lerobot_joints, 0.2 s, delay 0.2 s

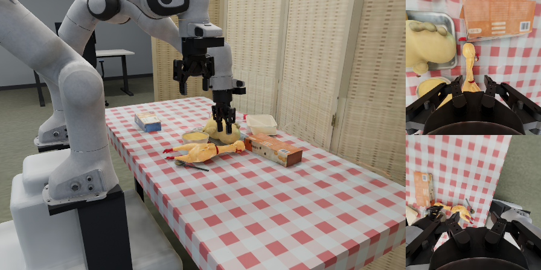R joints -5 -42 -12 -155 -9 113 22, 310 -358 304, 0 0 -100, -98 -20 0, 80. L joints -35 36 -9 -97 -2 138 -85, 497 -246 108, -1 -15 -99, -2 -99 15, 55. Camera -124 -1156 501, 47 81 -35, 87 -50 -1
{"right_j1.pos": -5.2, "right_j2.pos": -42.1, "right_j3.pos": -12.5, "right_j4.pos": -154.6, "right_j5.pos": -9.2, "right_j6.pos": 112.9, "right_j7.pos": 22.5, "right_grip.pos": 94, "left_j1.pos": -35.4, "left_j2.pos": 36.3, "left_j3.pos": -9.0, "left_j4.pos": -97.0, "left_j5.pos": -1.9, "left_j6.pos": 138.4, "left_j7.pos": -84.9, "left_grip.pos": 65}

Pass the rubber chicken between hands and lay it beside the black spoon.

{"right_j1.pos": -5.2, "right_j2.pos": -42.1, "right_j3.pos": -12.5, "right_j4.pos": -154.6, "right_j5.pos": -9.2, "right_j6.pos": 112.9, "right_j7.pos": 22.5, "right_grip.pos": 94, "left_j1.pos": -39.7, "left_j2.pos": 39.1, "left_j3.pos": -5.4, "left_j4.pos": -93.0, "left_j5.pos": 2.0, "left_j6.pos": 133.6, "left_j7.pos": -88.8, "left_grip.pos": 64}
